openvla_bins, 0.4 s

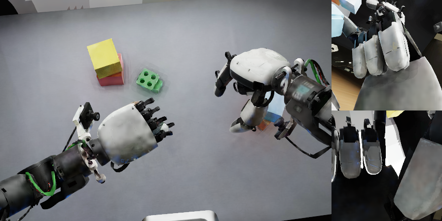R 125 -5 816, -74 51 43, 31 83 -46, 65, tips 37 120 71, 41 28 78, 26 76 4, 40 74 -8, 53 73 -26. L -28 43 825, 59 31 75, 76 -54 -37, 27, tips 37 -99 70, 36 -45 73, 20 -73 12, 33 -72 -2, 47 -71 -15. Camera 974, 0 -26 -96

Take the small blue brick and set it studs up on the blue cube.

94 134 123 132 91 122 145 128 127 128 128 129 128 128 128 128 128 128 128 128 128 128 127 128 129 128 127 128 17 128 128 128 128 128 128 128 128 128 128 128 128 128 128 128
